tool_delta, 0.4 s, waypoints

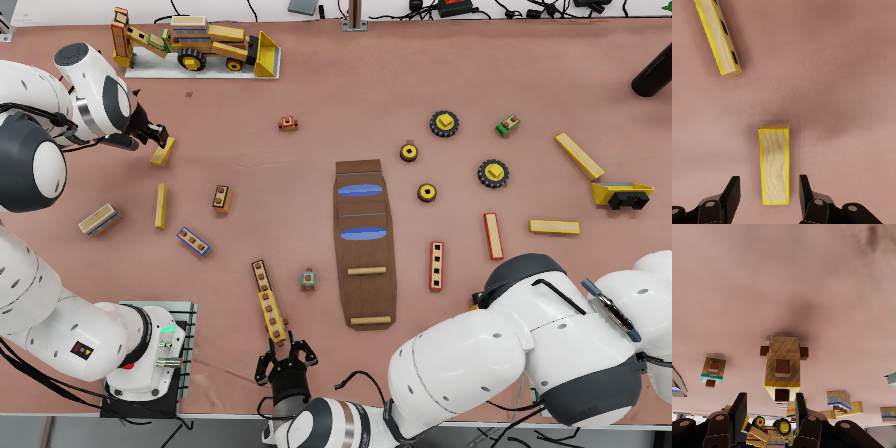R -152 969 37, -26 60 75, -94 2 -34, 44. L -533 980 568, 0 100 1, -97 0 25, 53. Camera 1057, -2 95 31, 100 3 0

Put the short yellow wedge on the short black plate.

R499500500500500500499 L501502560500500500501
